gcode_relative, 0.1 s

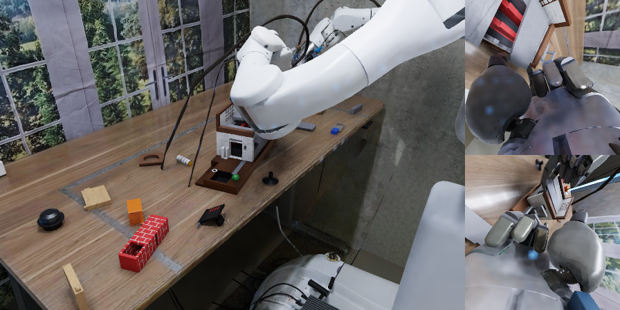R 517 -177 183, -28 95 -17, -35 6 94, 67, tips -78 -122 231, -77 -202 231, -38 -144 129, -10 -143 128, 2 -156 117. L 450 -42 118, 51 15 -85, 24 -97 -3, 43, tips -67 138 224, -67 193 224, -30 148 125, -9 148 127, 6 160 114. Camera -58 863 550, 51 -71 -48, -81 -58 0

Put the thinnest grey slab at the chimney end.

T1 G91 G1 X0.0 Y0.0 Z0.0 A0.0 B0.0 C0.0 S69.8
T2 G91 G1 X-0.9 Y-0.8 Z-2.3 A0.0 B0.0 C0.0 S29.2
